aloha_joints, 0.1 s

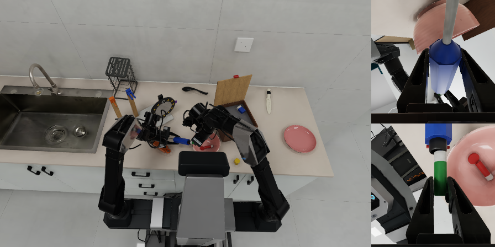R joints 46 132 -117 66 11 -8, 277 -12 170, 0 27 -96, 81 -57 -16, 13. L joints -20 123 -51 -15 -49 -100, 325 86 97, 8 -84 -54, 89 -19 42, 29. Camera -172 47 1051, 53 0 -85, 2 -100 2
[-0.356, 2.141, -0.888, -0.267, -0.854, -1.738, 0.28, 0.795, 2.299, -2.036, 1.144, 0.198, -0.134, 0.13]

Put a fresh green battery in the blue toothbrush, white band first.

[-0.348, 2.146, -0.892, -0.259, -0.853, -1.723, 0.00, 0.796, 2.269, -2.001, 1.121, 0.195, -0.134, 0.00]
